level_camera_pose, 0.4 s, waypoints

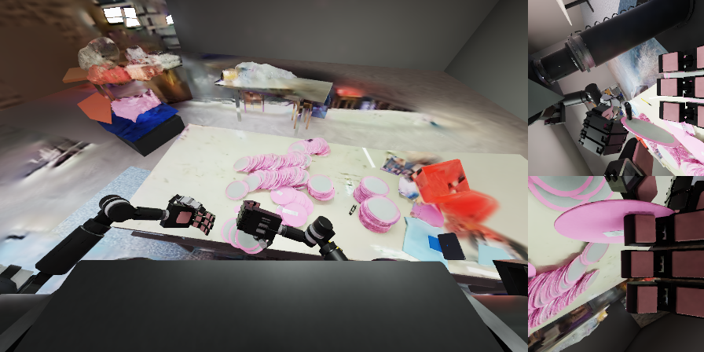R -84 679 315, -83 54 -9, -41 -51 76, 2, tips -18 94 159, -32 92 123, -38 112 101, -34 133 78. L -279 676 317, 80 -6 60, -37 -83 41, 60, tips -25 -97 159, -21 -160 172, -29 -182 148, -29 -198 118. Base. Camera 932, 0 76 65, 100 0 0
R479670329417554491459449576002t500500500i500500500m500500500r500500500 L430669329580494560463417541060t500500500i500500500m500500500r500500500 B500500500

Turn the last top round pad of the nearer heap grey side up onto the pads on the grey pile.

R465659313421550465440450562002 L430669329580494560463417541059i500499500
